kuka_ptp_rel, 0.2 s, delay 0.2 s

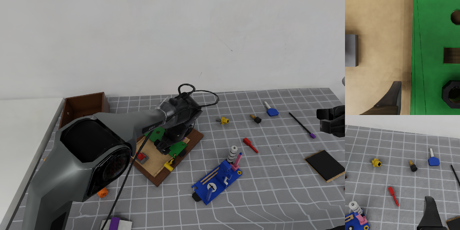R joints 7 48 -45 -6 40 3, 268 -278 298, 77 3 -64, 10 -99 7, 37. L joints -41 132 -95 18 62 -100, 377 61 37, 17 19 -97, 74 -67 0, 81. Camera 11 38 597, 66 2 -75, 0 -100 -3

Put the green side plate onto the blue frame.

R: GRIP(36.4)
L: GRIP(81.0)
